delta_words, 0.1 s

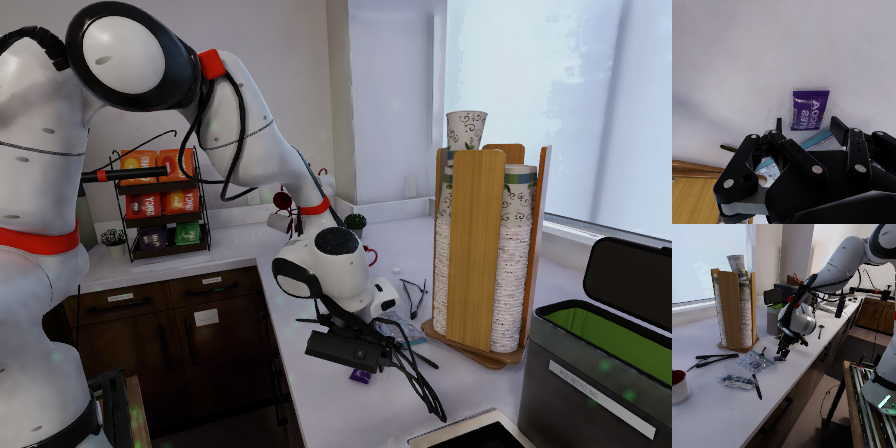R 42 489 619, 14 94 30, -89 -1 45, 67. Camera 511, -1 27 96, 100 5 0

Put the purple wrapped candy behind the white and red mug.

R right 1 down 8 away 1 tipaway 0 open 1
